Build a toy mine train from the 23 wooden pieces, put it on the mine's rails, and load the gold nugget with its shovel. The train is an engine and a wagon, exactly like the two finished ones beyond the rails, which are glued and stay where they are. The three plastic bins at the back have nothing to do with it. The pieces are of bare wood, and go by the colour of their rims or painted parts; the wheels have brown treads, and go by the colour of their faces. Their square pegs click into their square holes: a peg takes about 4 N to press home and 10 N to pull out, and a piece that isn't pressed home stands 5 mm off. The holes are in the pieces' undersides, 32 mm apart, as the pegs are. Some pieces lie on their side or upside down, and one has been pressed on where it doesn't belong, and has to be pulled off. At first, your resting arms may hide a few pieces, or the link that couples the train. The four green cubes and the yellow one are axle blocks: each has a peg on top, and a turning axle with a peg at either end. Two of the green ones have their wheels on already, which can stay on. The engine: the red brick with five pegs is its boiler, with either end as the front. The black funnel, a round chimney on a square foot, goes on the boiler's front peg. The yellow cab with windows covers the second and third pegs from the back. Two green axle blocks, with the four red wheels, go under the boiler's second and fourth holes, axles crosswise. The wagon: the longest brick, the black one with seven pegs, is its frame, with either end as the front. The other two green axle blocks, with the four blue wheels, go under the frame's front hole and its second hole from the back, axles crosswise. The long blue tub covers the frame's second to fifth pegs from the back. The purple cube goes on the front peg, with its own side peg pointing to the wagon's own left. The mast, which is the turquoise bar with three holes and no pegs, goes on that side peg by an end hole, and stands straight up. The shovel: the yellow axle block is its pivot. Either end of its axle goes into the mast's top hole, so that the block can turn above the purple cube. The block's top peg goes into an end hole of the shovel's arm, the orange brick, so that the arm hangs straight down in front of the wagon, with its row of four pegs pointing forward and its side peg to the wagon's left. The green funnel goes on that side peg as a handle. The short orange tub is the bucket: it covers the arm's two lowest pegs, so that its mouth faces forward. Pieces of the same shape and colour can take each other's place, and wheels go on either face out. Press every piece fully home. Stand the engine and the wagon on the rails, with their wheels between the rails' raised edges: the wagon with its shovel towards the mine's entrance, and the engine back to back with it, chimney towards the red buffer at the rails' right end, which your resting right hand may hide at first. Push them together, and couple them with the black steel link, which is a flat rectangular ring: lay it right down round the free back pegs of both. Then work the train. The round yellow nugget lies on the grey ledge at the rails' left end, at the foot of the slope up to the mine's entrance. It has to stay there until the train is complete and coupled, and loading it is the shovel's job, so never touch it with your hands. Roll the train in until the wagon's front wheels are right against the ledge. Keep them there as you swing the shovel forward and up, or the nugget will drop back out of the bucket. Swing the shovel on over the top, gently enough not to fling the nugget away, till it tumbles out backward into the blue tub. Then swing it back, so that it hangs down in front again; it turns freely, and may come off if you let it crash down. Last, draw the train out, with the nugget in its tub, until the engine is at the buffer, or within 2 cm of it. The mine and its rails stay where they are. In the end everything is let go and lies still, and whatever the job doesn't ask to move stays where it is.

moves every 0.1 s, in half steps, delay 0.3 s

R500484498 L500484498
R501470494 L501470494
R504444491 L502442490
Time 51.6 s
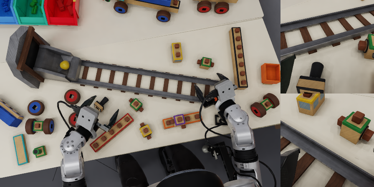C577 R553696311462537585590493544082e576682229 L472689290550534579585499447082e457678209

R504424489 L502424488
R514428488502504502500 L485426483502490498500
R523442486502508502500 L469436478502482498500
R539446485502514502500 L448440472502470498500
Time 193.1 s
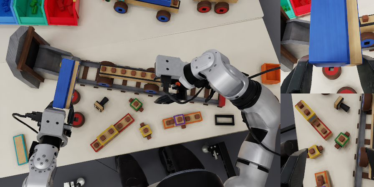C577 R507654289431571486500519598064e567634271 L448660285506546589595525481042e442639201

Re507492497 L530524558497516518490
Re507492497 L514514547502510513490
L490502545516510511490
R502504502 L466496543528510511490
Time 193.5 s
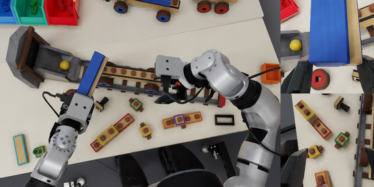C577 R507654289431571486500519598064e567633271 L461665293512555582587534464042e443626213

L451496536537516519490
L440486526543516520490
L433484512545514520490
L433486502543514520490
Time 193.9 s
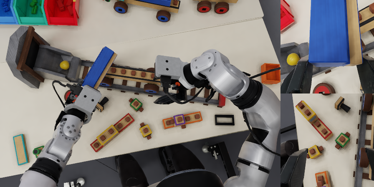C577 R507654289431571486499519598064e568632271 L461669299516552584580543458042e446622223

L438486493543514520490e488538498
L444486486543516522490e489540502
L461484479544520524490
L472480477544520526490
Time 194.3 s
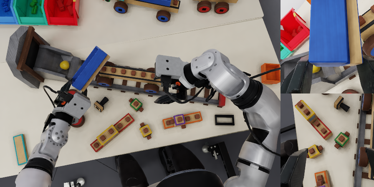C577 R507654289431571486499519598064e568632271 L453671300521535591570560461042e445627225

L499494463536524527490
L516502458529524530490
L548506462521528530490
L559514466513528529490
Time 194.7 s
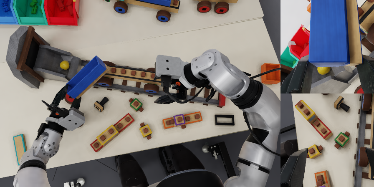C577 R507654289431571486499519598064e568632271 L450673296531519593556575466042e444633227

L546514472508520524490
L543508477508516522490
L548502482508516522490
L547500486509516520490e494496479
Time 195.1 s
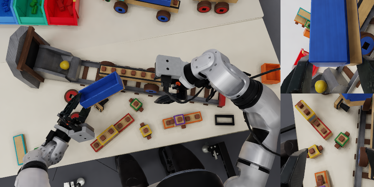C577 R507654289431571486500519598064e568632271 L461674290546514588539586466042e444634226

L550492493511518520490e495498483
L555480500514520521490
L546474506517516519490
L537478507515512517490
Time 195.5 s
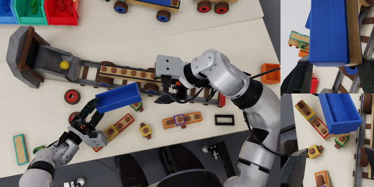C577 R507654289431571486500519598064e568632271 L472675286556516581525590465042e444633225

L529480509514508515490
L524476513514508513490
L514480511512506512490
L504486509508502510490
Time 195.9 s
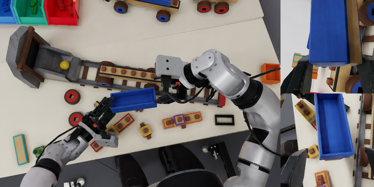C577 R507654289431571486500519598064e568632271 L483671287565515574512595470042e444632225

L500488510509500508490
L498488510507498505490
L498486510509498506490e496504491
L496486511509498506490
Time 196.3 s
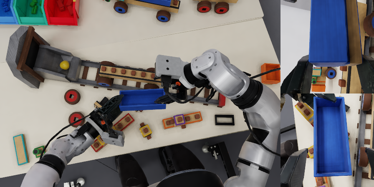C577 R507654289431571486500519598064e568632271 L488669288569515571505597474042e444631226

L496482511509498506490
L496480513509500508490
L490488510507496505490
L486492510506496503490
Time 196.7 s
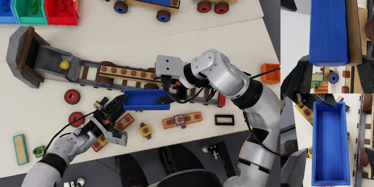C577 R507654289431571486500519598064e568632271 L491668288571514569503597477042e444632227

L482494509504494503490
L482494509504494503490
L481494507504492503490
L480494509504492501490
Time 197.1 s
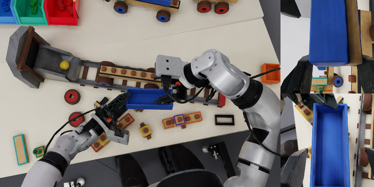C577 R507654289431571486500519598064e568632271 L493666288573514567500598479042e445632227

L484496507504494501490
L491498504
L496500501
hold
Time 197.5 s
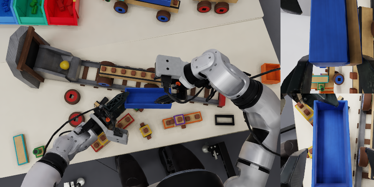C577 R507654289431571486500519598064e568632271 L491666289571514569500598480042e444631227

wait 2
R496506497502500502500
R495510495
R491512492504500503500
R489510492
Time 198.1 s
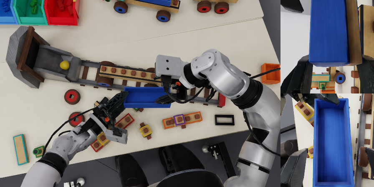C577 R507654289431571486500519598064e568633271 L491666289571513569500598481042e444631227

R488512490502498502500
R490512490501500504500
R493508493
R491506492
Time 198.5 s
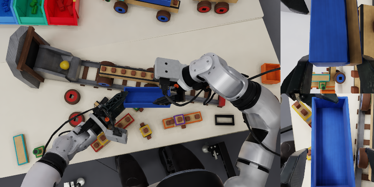C577 R506657289431571488501517599064e568635271 L491666289571513569500598481042e444632226

R489506494
R487510494
R489512494502498502500
R489512494
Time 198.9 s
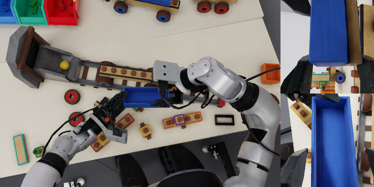C577 R505658288430570489501516599064e568637271 L491666289571513569500598481042e444632226

R489510492
R485508493
R485510493
R487510496
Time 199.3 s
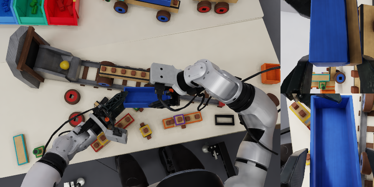C577 R504661288430570490501516599064e567639272 L491666289571513569500598481042e444632226

R487510496
R487510496
R489510496
R492506497
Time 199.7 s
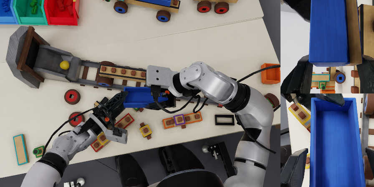C577 R501663287429570489500515599064e566640272 L491666289571513569500598481042e444632226

R496502497
hold
hold
hold
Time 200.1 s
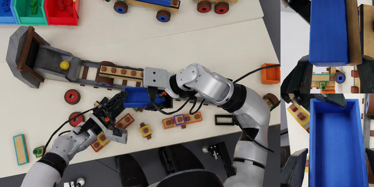C577 R500664287429570489500515599064e565641273 L491666289571513569500598481042e444632226

hold
hold
hold
R498498498500500500460
R498500500500500500460
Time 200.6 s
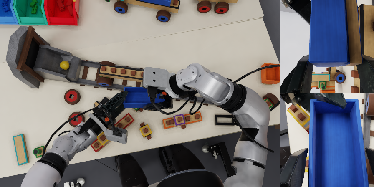C577 R500664287429570489500515599064e565642273 L491666289571513569500598481042e444632226

R500500500500500500460
R500500500500500500460
R500500502500500500460
hold
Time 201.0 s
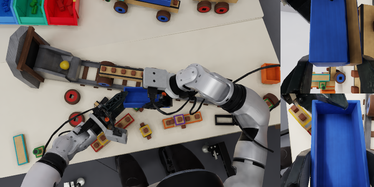C577 R500664286429570489500516599052e565642273 L491666289571513569500598481042e444632226

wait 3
L500500500498500500514
L500500500498500500513
L500500500498500500512
hold
hold
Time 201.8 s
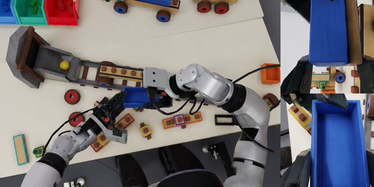C577 R499664286429569488500516599052e565642273 L491666289571514569500598481047e444631226

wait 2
L488498488
L478496478
L482498478
L488502477
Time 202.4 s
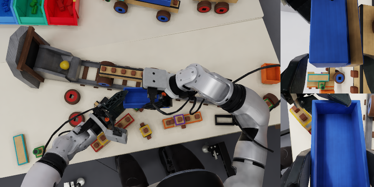C577 R499664286429569488499516599052e565642273 L491666289571514569501598480054e444631226

L488502477
L484502479
L489504482
L491504484
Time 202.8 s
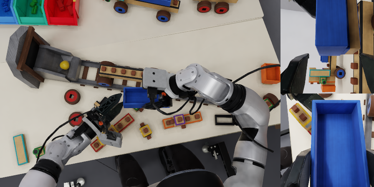C577 R499664286429569488499516599052e565642273 L486664287570513570501598481054e443631222

L489504484
L489504484
L489504484
L492504488
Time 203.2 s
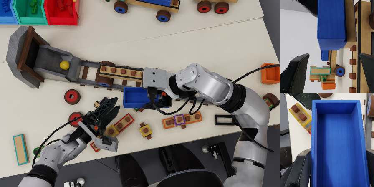C577 R499664286429569489499516599052e565642273 L484664284570513570501598481054e442630219

L497506493
L501506496
L500506498
L500506498
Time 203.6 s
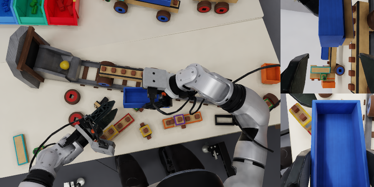C577 R499664286429569489499516599052e565642273 L483663282571513570501598481054e442630217

L498508498
L500506498
L500504498
hold
hold
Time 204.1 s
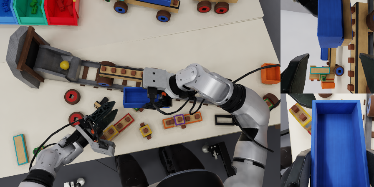C577 R499664286429569489499516599052e565642273 L483664281571513569501598480054e442630217

Le496514491
Le495528483
L501484506508502501500e493542472
L503460515518504503500e496532479
L504446523524504504500e499518486
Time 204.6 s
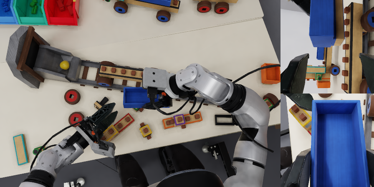C577 R499664286429569489500516599052e565642273 L482667280570517569501597475054e442631217

L502452521521504506500
L500474510511502506500
hold
L496508497
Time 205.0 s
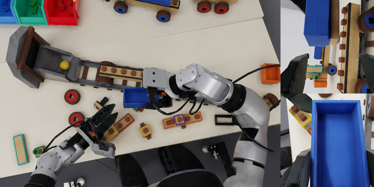C577 R499664286429569489500516599052e565642273 L483666281570514570503598478054e441636214

L498506498
hold
hold
hold
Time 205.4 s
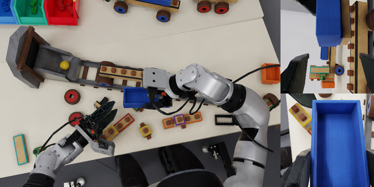C577 R499664286429569489500516599052e565642273 L482664282570513570500598481054e441636214

hold
hold
hold
hold
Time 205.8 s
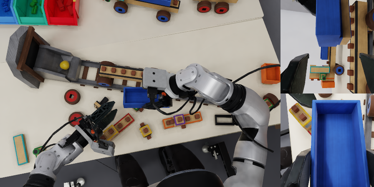C577 R499664286429569489500516599052e565642273 L482664282570513570500598481054e441636214

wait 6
L498476502
L497450504498498498500
L497416506497498495500
L497398508497498493500
L492396513494494489500
